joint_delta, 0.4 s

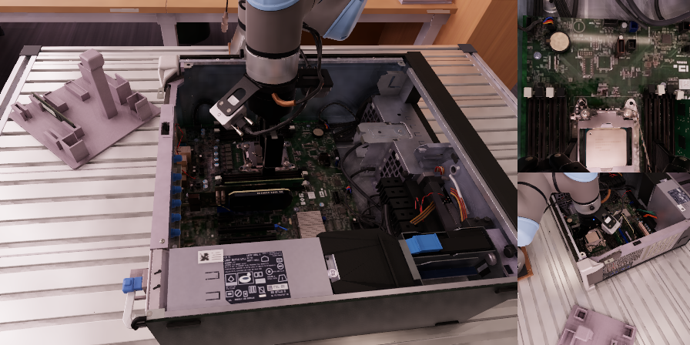R joints 57 -97 150 -147 -85 59, 335 -34 5, 9 0 -100, 100 -3 9, 83. Camera 738 -127 483, -60 13 -79, 12 99 7

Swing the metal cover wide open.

R504505495499500505499
